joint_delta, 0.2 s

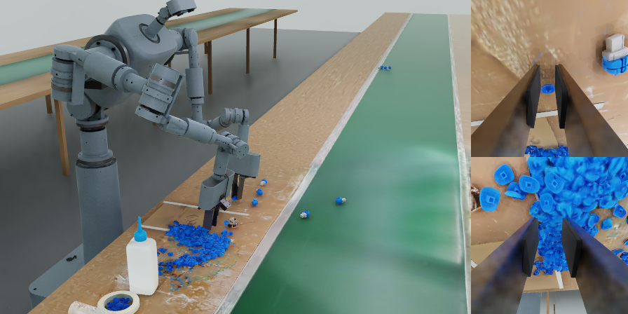R joints 35 70 -23 -82 94 67 70, 380 -227 56, -20 3 -98, -15 -99 0, 26. L joints -143 -100 140 -101 -8 107 -131, 369 72 29, -4 -17 -98, 97 -23 0, 16. Camera 987 -1685 865, -31 89 -34, 94 33 0

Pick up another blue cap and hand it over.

R495504499506497498498499 L499503502503497496502496
